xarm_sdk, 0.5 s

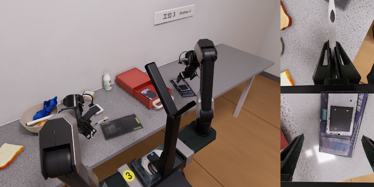R 303 -503 101, 41 -14 -90, -28 -96 2, 94. L 207 225 170, 43 -33 -84, -90 -29 -34, 10. Camera -393 373 800, 65 -47 -60, -59 -81 0
right.set_servo_cartesian([303.0, -503.0, 101.1, 178.8, -25.5, -16.0])
right.set_gripper_position(840)
left.set_servo_cartesian([206.6, 224.9, 169.5, -158.2, -25.1, -81.5])
left.set_gripper_position(89)

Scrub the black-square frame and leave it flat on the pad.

right.set_servo_cartesian([293.0, -536.8, 71.3, 179.7, -25.2, -20.6])
right.set_gripper_position(850)
left.set_servo_cartesian([206.6, 224.8, 169.4, -158.2, -25.1, -81.5])
left.set_gripper_position(0)
